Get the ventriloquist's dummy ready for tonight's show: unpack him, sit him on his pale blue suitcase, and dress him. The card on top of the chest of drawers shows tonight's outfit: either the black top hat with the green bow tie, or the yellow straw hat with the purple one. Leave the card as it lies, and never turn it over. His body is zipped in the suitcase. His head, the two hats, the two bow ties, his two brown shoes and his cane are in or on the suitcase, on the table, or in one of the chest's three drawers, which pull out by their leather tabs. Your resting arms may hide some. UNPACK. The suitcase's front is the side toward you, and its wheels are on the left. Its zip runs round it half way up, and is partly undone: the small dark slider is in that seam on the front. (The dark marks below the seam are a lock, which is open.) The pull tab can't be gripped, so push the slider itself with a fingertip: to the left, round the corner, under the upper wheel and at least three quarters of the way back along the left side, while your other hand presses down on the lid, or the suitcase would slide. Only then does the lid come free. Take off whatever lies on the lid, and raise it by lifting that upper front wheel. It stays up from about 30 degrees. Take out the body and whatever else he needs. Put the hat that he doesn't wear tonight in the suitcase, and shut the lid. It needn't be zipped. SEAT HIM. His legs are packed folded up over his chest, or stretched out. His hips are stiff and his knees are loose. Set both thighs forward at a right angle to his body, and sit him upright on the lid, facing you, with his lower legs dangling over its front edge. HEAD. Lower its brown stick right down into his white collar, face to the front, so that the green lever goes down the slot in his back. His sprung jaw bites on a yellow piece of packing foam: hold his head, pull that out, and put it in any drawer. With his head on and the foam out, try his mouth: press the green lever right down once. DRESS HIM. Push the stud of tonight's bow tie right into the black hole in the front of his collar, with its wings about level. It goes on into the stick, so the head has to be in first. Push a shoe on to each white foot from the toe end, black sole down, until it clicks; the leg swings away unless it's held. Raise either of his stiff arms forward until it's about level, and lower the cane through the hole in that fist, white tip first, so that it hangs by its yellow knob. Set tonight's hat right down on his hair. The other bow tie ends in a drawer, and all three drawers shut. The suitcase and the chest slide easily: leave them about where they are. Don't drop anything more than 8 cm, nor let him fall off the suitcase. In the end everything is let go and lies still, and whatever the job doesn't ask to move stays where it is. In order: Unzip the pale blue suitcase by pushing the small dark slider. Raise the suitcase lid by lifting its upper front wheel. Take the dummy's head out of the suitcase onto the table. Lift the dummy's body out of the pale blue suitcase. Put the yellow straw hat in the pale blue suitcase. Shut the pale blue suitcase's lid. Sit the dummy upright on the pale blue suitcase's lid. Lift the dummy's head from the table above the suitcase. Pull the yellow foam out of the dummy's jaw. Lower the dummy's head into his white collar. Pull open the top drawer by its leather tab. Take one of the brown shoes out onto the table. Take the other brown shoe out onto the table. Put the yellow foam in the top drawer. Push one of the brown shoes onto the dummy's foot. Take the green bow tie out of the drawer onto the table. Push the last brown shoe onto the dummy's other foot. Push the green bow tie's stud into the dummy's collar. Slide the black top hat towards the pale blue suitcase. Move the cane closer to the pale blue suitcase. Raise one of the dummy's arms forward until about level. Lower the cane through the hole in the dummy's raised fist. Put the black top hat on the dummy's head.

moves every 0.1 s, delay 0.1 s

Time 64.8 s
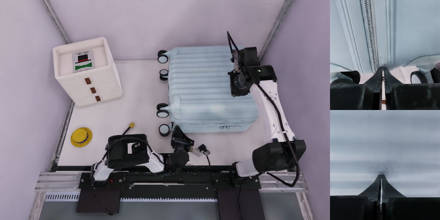C559 R566680377503585553600493504000 L504716357530506595497600495000

R486536482482496506500 L493488504502519498500
R486536482482496506500 L495488503502520497500
R486536482482496506500 L496489502502520498500
R486536482482496506500 L497488501503519498500
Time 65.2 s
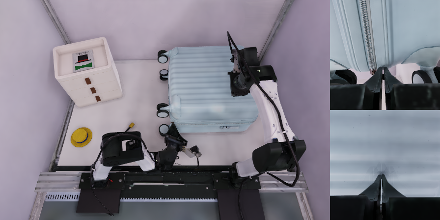C559 R566680377503585553600493504000 L502716359542506591496600495000

R486536482482496506500 L499488500503519498500
R486536482482496506500 L499488499503519498500
R486536482482496506500 L499488498503519498500
R486536482482496506500 L499487498503519498500
